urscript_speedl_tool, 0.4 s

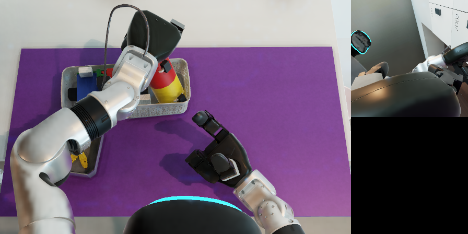R 41 696 245, -32 -94 12, -30 22 93, 70, tips -33 40 137, -36 122 128, -56 41 57. L -45 736 413, -10 98 18, 56 -9 82, 69, tips 10 43 133, 9 124 137, 44 42 57. Camera 855, -1 93 37, 100 1 0

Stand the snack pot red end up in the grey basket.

speedl(in_tool([0.000, 0.000, 0.000, 0.00, 0.00, 0.00]), a=5) # right
rq_move(50) # right
set_thumb([0.000, 0.000, 0.000]) # right
set_index([0.000, 0.000, 0.000]) # right
set_middle([0.000, 0.000, 0.000]) # right
speedl(in_tool([-0.002, -0.012, -0.003, 0.21, -0.31, 0.26]), a=5) # left
rq_move(37) # left
set_thumb([0.002, -0.005, 0.000]) # left
set_index([0.001, 0.006, 0.000]) # left
set_middle([0.000, 0.000, 0.000]) # left
